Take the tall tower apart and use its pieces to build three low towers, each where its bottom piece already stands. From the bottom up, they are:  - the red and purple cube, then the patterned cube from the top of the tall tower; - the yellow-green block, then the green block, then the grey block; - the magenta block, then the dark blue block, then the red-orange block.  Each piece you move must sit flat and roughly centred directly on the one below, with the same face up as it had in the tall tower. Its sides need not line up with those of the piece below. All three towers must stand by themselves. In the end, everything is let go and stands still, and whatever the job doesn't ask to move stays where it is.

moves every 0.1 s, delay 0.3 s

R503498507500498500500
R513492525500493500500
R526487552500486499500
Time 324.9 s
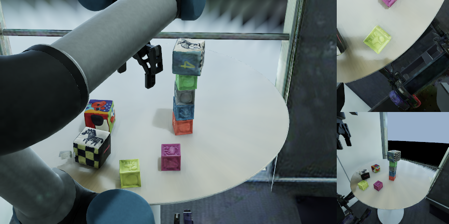C535 R478633472498600500571502430085

R539486578500480499500
R547492596500475499500
R552502605500473499500
R552514604500473499500
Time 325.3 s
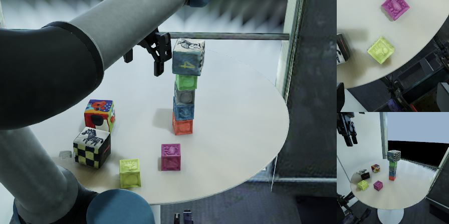C535 R484630484499600500578501438085

R547523595499476499500
R537526576499480500500
R524521548499487500500
R511511521500494500500
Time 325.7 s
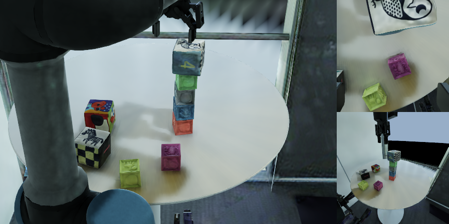C535 R502631520500600501594500466085

R503504505
hold
R500502499
hold
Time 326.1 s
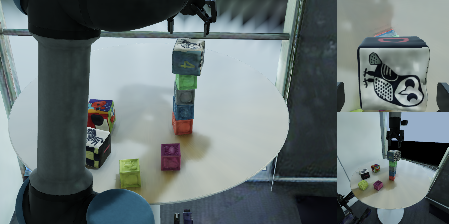C535 R510637537500600500598500480085

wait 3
R500507499
R501513499
R502517498
R502518498
R501514498
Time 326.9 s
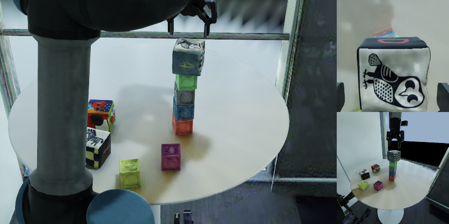C535 R510638537500600500598500480085

R501512499
R501511499
R501513499
R500514499
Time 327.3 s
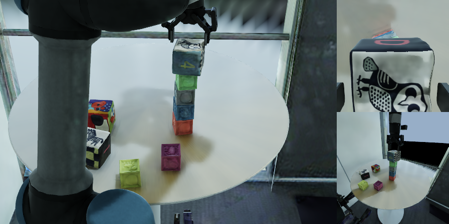C535 R510643536500600500598500480085

R500515500
R500517500
R500517500
R500513499
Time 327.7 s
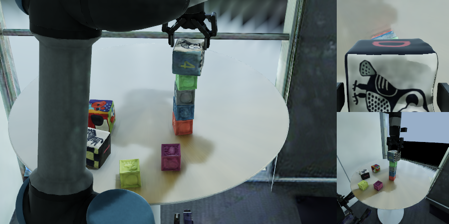C535 R511647536500600501598500480085

R500508499
R500503500499500500483
R500500500499500500483
R500497500499500500465
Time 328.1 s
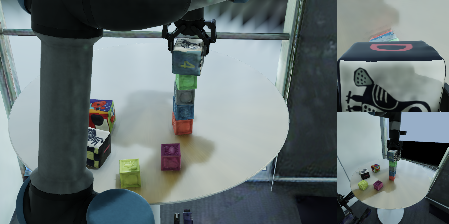C535 R511651536500600501598500480085

R500496500500500500479
R500491500500500500482
R500487500
R498483500
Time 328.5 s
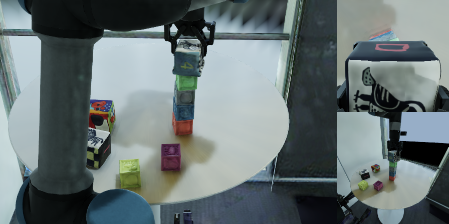C535 R511651536500600500598500480061

R497482500
R496481501
R496480501
R496481501
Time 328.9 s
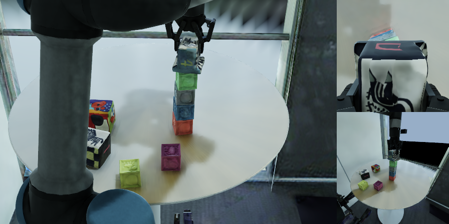C535 R510647536500600499598500480050

R493482501
R491483501
R489483501
R490483501
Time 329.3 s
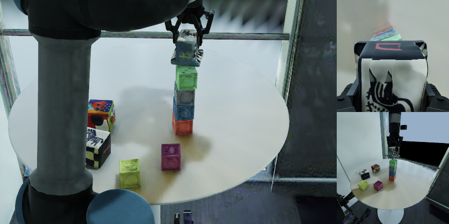C535 R509642536500600499598500480050

R491484501
R494489501
R497494500
R498497501
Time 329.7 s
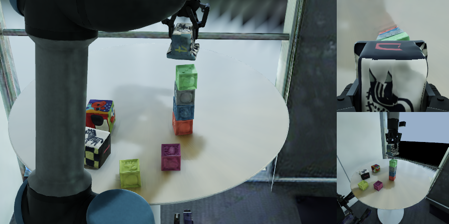C535 R506637536500600499598500480050

R499497501
R499497500
R499498500
R499498500
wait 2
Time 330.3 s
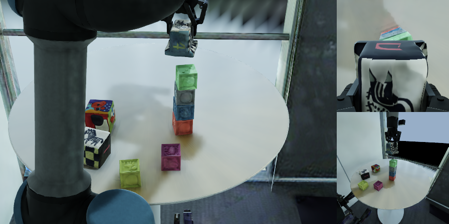C535 R505635536500600500598500480050

hold
R488509505500497500500
R456534515500492500500
R413566523500484500500
R378591519500479500500
R413566509500485501500
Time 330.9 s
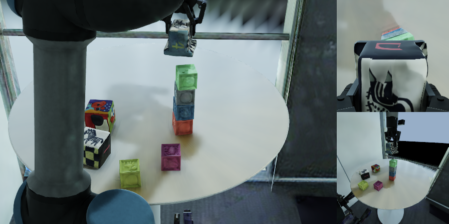C535 R503637537500600500598500482050

R413565497499486501500
R419560490499487500500
R414562486499486500500
R460531490499493500500
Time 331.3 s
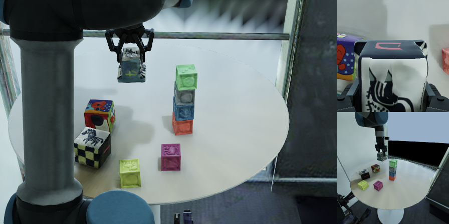C535 R470660543500600501600500502050

R490511496
R500504498
R500504499
R500503499
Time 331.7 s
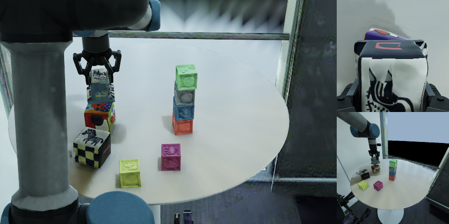C535 R446676540500600501599500515050

R500503499
R500502499
R500502499
hold
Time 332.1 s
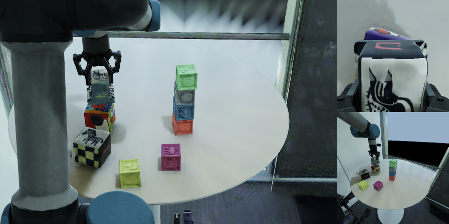C535 R446677540500600500599500515050

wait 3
R497505500
R493509500
R492514500
R494515500
R498513499
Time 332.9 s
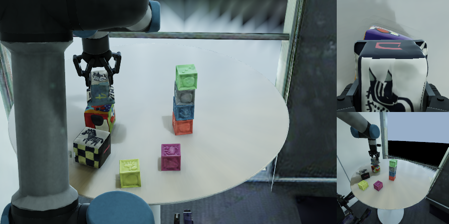C535 R446678540500600500599500516050

R499509499
R500505500
R500504500
R500504500500500500518
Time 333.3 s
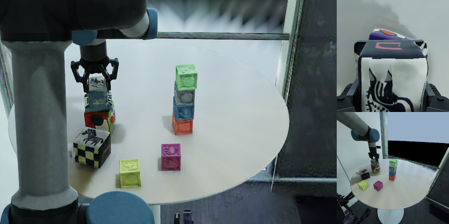C535 R444683540500600500599500516050

R500505500501500500518
R500505500500500500535
R500505500500501500523
R500503500500501500517
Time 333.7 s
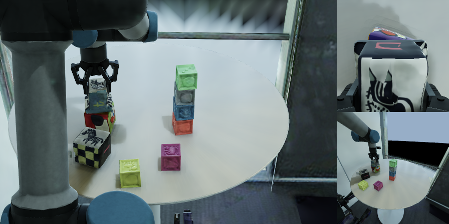C535 R444684540500600500599500516056

R500501501500500500506
R500494500
R500487500
R500482501
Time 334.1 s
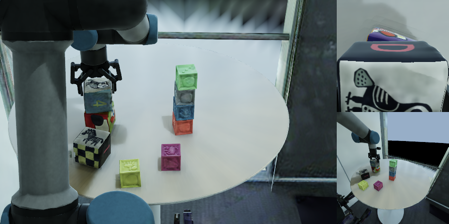C535 R444686540500600500599500515085

R500480502
R500479502
R500481502
R500480502
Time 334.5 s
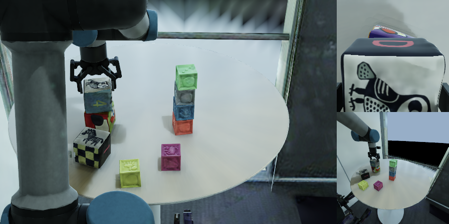C535 R444683539500600499599500516085

R501480502
R501478502
R502478502
R502479502
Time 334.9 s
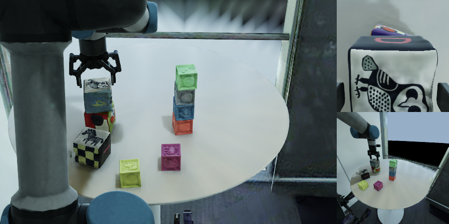C535 R444678539500600499599500516085

R504479502
R505480502
R506479502
R506479502
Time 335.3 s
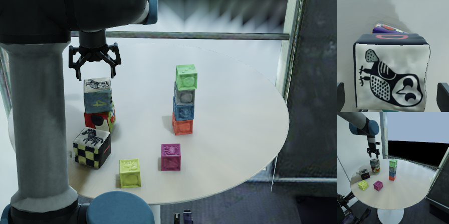C535 R444672539500600499599500516085

R504484502
R503490502
R501494502
R501494502
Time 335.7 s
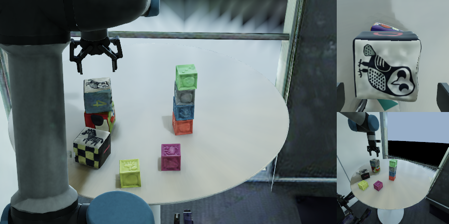C535 R446667539500600499599500516085

R501496501
R501498500
hold
hold
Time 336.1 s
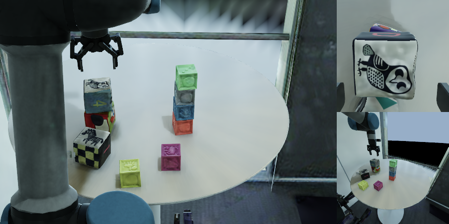C535 R446665540500600499599500516085

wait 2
R513499502
R548495505500501500500
R593491507
R627488502500502500500
